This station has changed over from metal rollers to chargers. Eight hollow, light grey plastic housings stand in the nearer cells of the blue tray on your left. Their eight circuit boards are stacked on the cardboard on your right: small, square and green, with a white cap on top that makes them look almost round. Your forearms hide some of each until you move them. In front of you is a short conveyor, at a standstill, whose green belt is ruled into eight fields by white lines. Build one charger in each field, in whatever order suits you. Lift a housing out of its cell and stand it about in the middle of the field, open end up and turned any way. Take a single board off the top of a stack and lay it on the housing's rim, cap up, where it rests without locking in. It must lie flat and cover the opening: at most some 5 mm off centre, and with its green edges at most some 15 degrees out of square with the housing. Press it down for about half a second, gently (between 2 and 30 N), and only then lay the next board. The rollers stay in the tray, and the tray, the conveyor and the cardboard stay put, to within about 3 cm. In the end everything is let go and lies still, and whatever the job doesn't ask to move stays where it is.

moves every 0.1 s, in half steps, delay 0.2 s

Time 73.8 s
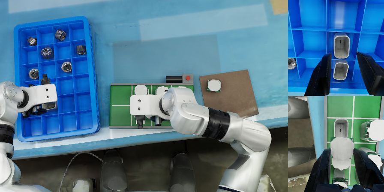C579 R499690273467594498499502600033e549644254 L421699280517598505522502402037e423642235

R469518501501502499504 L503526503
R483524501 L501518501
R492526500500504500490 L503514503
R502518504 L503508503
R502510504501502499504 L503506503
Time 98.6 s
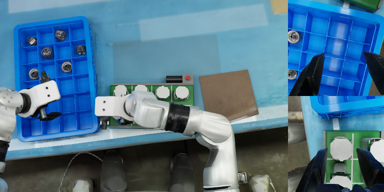C579 R476694273460592499499501600045e532644257 L435684279539591517536502407060e419636227

R500494500500500500467
R499504501500500500480
R499510501
R501514499
R506516497
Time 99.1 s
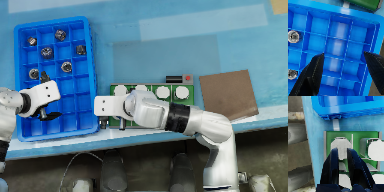C579 R476693273460592498499501600013e532643257 L435684279539591517536502407060e419636227

R504510498
R503506500
R503506500
R504506498
R503506500
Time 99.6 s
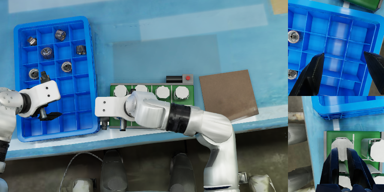C579 R476694273459591498499501600013e532644257 L435684279539591517536502407060e419636227

R503506500
R503506500
R503506497
R504482498500502500540
R506458500500502500540
R528436502499506501533
R543422507499510507514
R587446512499516507505
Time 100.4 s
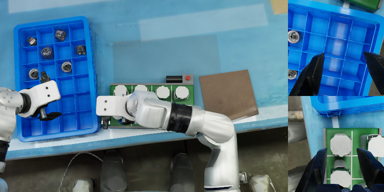C579 R478691274461592500501501600051e535642257 L435684279539591517536502407060e419636227

R612468513499518507500
R632486515500518508500
R629490512502514510500
R631492519505514510500
R631494522505514507500
